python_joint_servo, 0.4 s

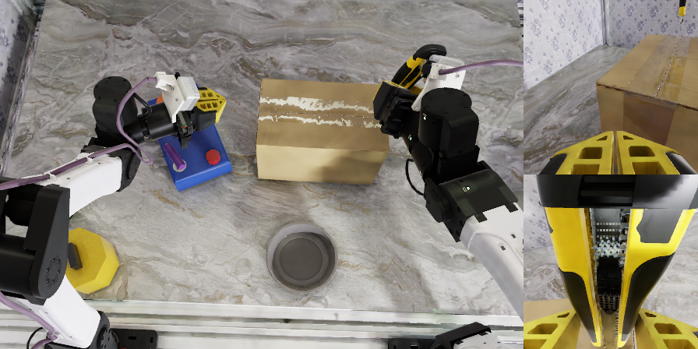R joints 20 74 55 -8 9 24, 397 -192 252, 89 14 -43, 0 -95 -31, 35. L joints -10 104 49 41 56 12, 413 103 171, 41 -90 -14, -91 -42 0, 0. Camera -3 -5 935, 35 3 -94, 4 -100 -2
right.servo_j([0.342, 1.286, 0.965, -0.134, 0.165, 0.424])
right.gripper.move(0.035)
left.servo_j([-0.173, 1.822, 0.861, 0.717, 0.980, 0.215])
left.gripper.move(0.000)

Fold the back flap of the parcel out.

right.servo_j([0.423, 1.620, 1.486, -0.671, 0.201, 0.515])
right.gripper.move(0.000)
